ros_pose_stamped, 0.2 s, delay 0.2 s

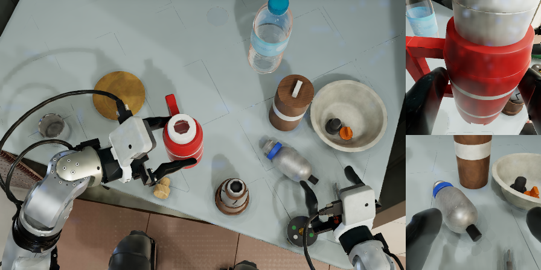R 308 -208 69, 86 40 -30, 42 -91 -3, 69. L 304 38 188, 49 -80 -34, -85 -52 1, 59. Camera 87 -28 937, 30 4 -95, 15 -99 0
right_pose: {position: {x: 0.3076, y: -0.2078, z: 0.0688}, orientation: {x: -0.790, y: -0.165, z: -0.575, w: 0.136}}
right_gripper: {position: 0.0687}
left_pose: {position: {x: 0.3045, y: 0.0381, z: 0.1877}, orientation: {x: 0.716, y: -0.397, z: 0.499, w: 0.285}}
left_gripper: {position: 0.0588}

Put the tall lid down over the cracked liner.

right_pose: {position: {x: 0.3699, y: -0.1697, z: 0.0950}, orientation: {x: -0.723, y: -0.171, z: -0.651, w: 0.159}}
right_gripper: {position: 0.0702}
left_pose: {position: {x: 0.3045, y: 0.0383, z: 0.1877}, orientation: {x: 0.715, y: -0.397, z: 0.499, w: 0.285}}
left_gripper: {position: 0.0462}
